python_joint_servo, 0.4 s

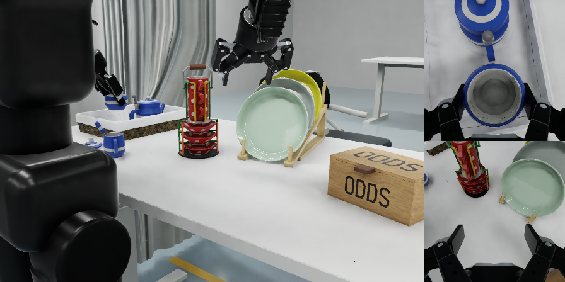R joints 72 -55 -14 107 79 -13 3, 355 -156 204, 41 50 -76, 77 -63 0, 86. L joints -37 49 -32 -66 -75 33 -2, 428 384 98, 49 -8 -87, -16 -99 0, 69. Camera -315 -654 304, 73 64 -26, 66 -75 0
right.servo_j([1.251, -0.956, -0.238, 1.874, 1.386, -0.233, 0.050])
right.gripper.move(0.086)
left.servo_j([-0.643, 0.854, -0.563, -1.149, -1.315, 0.575, -0.028])
left.gripper.move(0.069)

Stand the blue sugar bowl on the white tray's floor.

right.gripper.move(0.087)
left.servo_j([-0.687, 0.709, -0.505, -0.760, -1.228, 0.463, 0.161])
left.gripper.move(0.027)
